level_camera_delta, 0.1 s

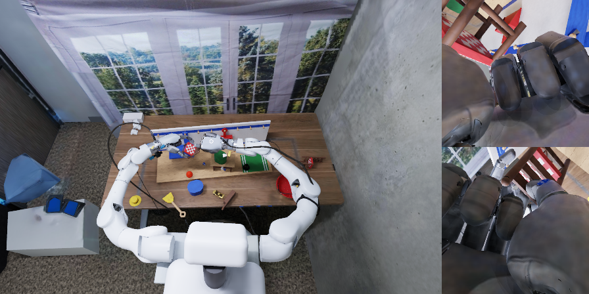R -113 1077 707, -50 75 43, 74 63 -24, 2, tips -48 -153 236, -47 -159 237, -21 -128 155, -1 -126 152, 16 -134 143. L -181 1125 727, 61 78 -13, 26 -5 96, 84, tips -84 125 216, -85 224 214, -33 154 119, -11 157 116, 4 170 108. Camera 1381, 0 83 55, 100 0 0

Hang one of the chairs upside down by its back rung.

R500500500500500500498t500500500i500500500 L506508498500500500503i500500500
